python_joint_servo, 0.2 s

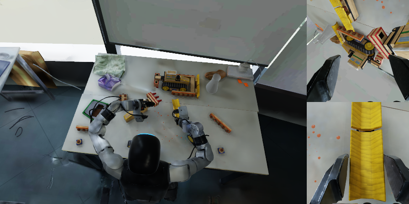R joints -41 -51 13 -6 89 68 -33, 361 -169 63, 66 16 -74, 22 -98 -2, 43. L joints -88 56 -61 13 31 -42 -37, 377 21 178, 47 -59 -66, 20 80 -57, 63. Camera -153 -39 1107, 51 3 -86, 7 -100 0
right.servo_j([-0.709, -0.883, 0.233, -0.110, 1.549, 1.178, -0.570])
right.gripper.move(0.043)
left.servo_j([-1.528, 0.974, -1.068, 0.234, 0.535, -0.731, -0.652])
left.gripper.move(0.063)

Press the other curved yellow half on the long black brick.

right.servo_j([-0.709, -0.880, 0.225, -0.111, 1.543, 1.172, -0.576])
right.gripper.move(0.003)
